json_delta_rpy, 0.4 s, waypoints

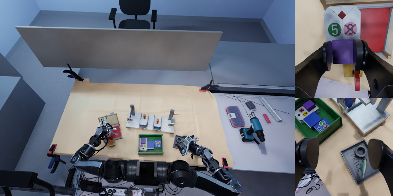R 245 -214 166, 57 63 -52, 74 -67 0, 75. L 311 320 84, 37 13 -92, 32 -95 -1, 31. Camera -143 1 1255, 55 2 -83, 5 -100 1

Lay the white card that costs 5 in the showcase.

{"right": {"position": {"x": -0.1, "y": 0.0, "z": -0.1}, "grip": 0.85}, "left": {"position": {"x": -0.8, "y": -0.3, "z": -4.3}, "rotation": {"roll": -0.4, "pitch": -0.2, "yaw": 0.1}, "grip": 0.23}}
